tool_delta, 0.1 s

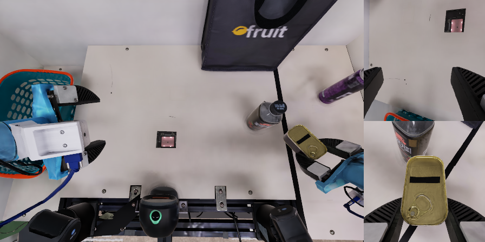R 360 476 49, -22 83 51, 82 -12 55, 53. L -197 356 99, 35 84 41, 4 42 -91, 87. Camera 731, -1 96 28, 100 1 0

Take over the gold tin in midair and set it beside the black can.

R480486529513513500460 L500500500500500500501
